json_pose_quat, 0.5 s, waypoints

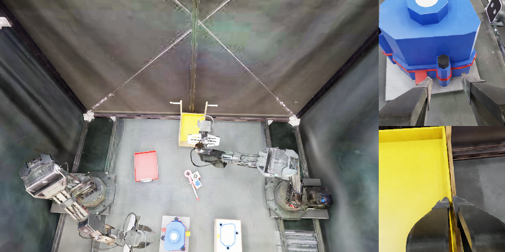R 307 -62 107, 81 -5 -58, -5 -100 1, 2. L -186 156 104, -8 -84 -54, -100 10 -1, 28. Camera -167 16 1135, 44 0 -90, 2 -100 1
{"right": {"position": [0.307, -0.062, 0.107], "rotation": [0.016, 0.888, -0.022, 0.458], "gripper": 0.002}, "left": {"position": [-0.186, 0.156, 0.104], "rotation": [0.353, 0.586, -0.652, 0.327], "gripper": 0.028}}

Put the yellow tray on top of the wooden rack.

{"right": {"position": [0.296, -0.061, 0.132], "rotation": [0.016, 0.889, -0.022, 0.458], "gripper": 0.020}, "left": {"position": [-0.186, 0.123, 0.084], "rotation": [0.361, 0.586, -0.649, 0.324], "gripper": 0.026}}
